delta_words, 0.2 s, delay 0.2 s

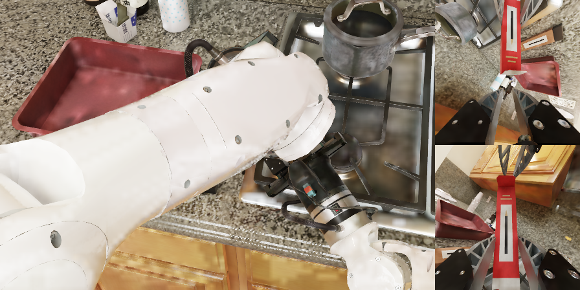R 47 697 567, -48 -20 85, 79 -53 31, 38. L -33 567 573, -21 61 76, -70 45 -56, 17. Camera 839, -6 79 60, 100 7 0

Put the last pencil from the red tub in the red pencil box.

R right 0 tipaway 0 close 14 L left 51 up 25 near 5 tipaway 0 open 1
